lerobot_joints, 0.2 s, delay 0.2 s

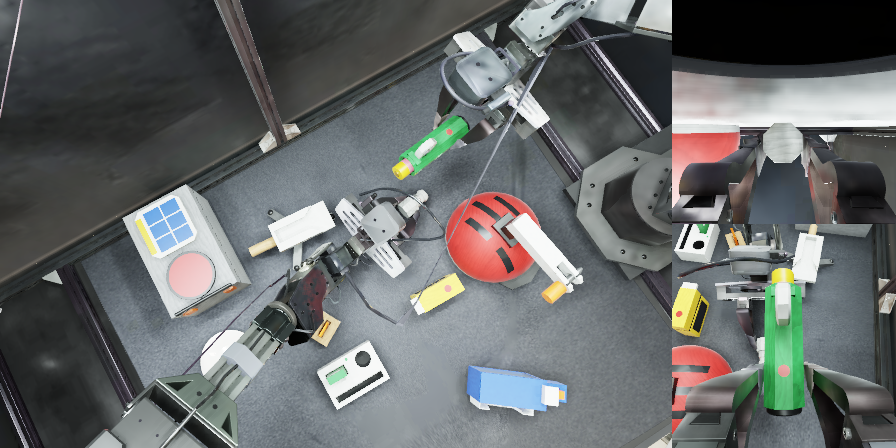R joints -59 -8 26 39 61 -82, 245 -192 186, -7 61 -79, 99 12 1, 31. L joints 23 41 9 -152 23 159, 202 -130 20, 13 -90 -43, 99 15 0, 26. Camera 131 52 753, 15 -8 -99, -51 -86 0
{"right_j1.pos": -59.4, "right_j2.pos": -8.5, "right_j3.pos": 26.2, "right_j4.pos": 39.3, "right_j5.pos": 61.4, "right_j6.pos": -82.2, "right_grip.pos": 59, "left_j1.pos": 23.1, "left_j2.pos": 41.3, "left_j3.pos": 8.9, "left_j4.pos": -152.4, "left_j5.pos": 23.2, "left_j6.pos": 159.2, "left_grip.pos": 49}

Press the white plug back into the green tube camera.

{"right_j1.pos": -59.4, "right_j2.pos": -8.5, "right_j3.pos": 26.2, "right_j4.pos": 39.3, "right_j5.pos": 61.4, "right_j6.pos": -82.2, "right_grip.pos": 0, "left_j1.pos": 26.0, "left_j2.pos": 25.4, "left_j3.pos": 17.6, "left_j4.pos": -133.6, "left_j5.pos": 16.3, "left_j6.pos": 142.6, "left_grip.pos": 0}
